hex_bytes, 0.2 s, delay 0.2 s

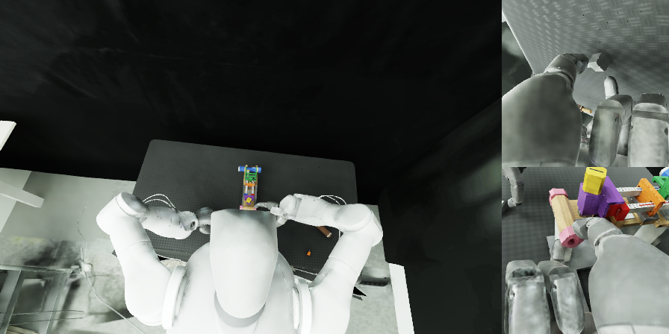R 46 1147 315, -95 17 28, 4 -80 60, 19, tips -40 -83 194, -38 -109 194, -21 -77 97, -3 -80 91, 17 -87 79. L -123 1219 239, 38 89 -25, 52 2 85, 31, tips -45 81 195, -43 120 195, -20 80 100, 0 82 92, 19 85 84. Camera 1242, 2 90 43, 100 -2 0

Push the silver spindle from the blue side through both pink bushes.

800800800800800800FFF8008008008008008008008008008008008008008008008077F5835800800800B1E800800800800800800800800800800800800800800800
